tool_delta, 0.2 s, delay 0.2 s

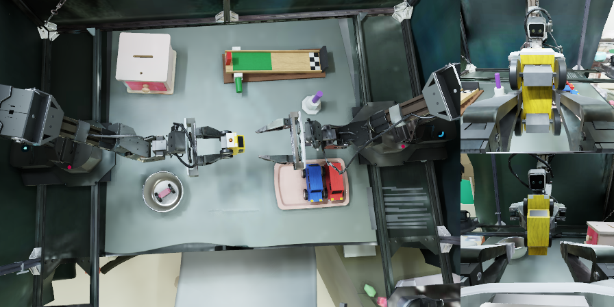R 81 858 180, -100 1 -7, -7 -1 100, 58. L -5 849 175, 100 0 6, 6 -1 -100, 36. Camera 1029, 0 98 18, 100 0 0

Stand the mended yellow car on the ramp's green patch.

R506499546501501501501 L496500499500499500464
